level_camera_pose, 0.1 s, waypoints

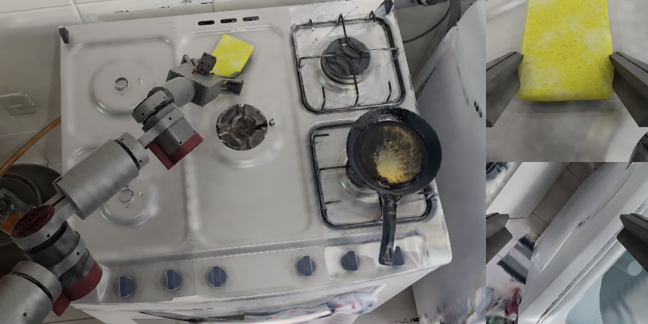R 486 1017 366, -3 96 29, 69 -19 70, 82. L -44 1123 647, 30 73 62, 89 1 -45, 63. Camera 1147, 0 93 36, 100 0 0
R622754342497596529569481570082 L489781412530573562589501455063

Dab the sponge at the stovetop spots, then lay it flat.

L487784412530573562589501455057
